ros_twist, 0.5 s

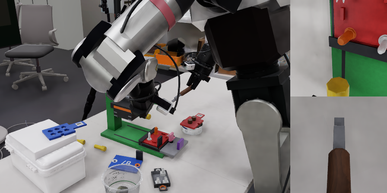R 257 -280 138, 30 36 -88, 91 -38 16, 20. L 256 62 144, 22 -48 -85, -7 86 -50, 32. Camera -308 795 590, 56 -73 -39, -79 -61 0

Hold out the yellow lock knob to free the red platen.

right_twist: {linear: {x: 0.021, y: -0.036, z: -0.115}, angular: {x: 0.43, y: -0.23, z: -0.51}}
right_gripper: {position: 0.006}
left_twist: {linear: {x: 0.000, y: 0.000, z: 0.000}, angular: {x: 0.00, y: 0.00, z: 0.00}}
left_gripper: {position: 0.032}
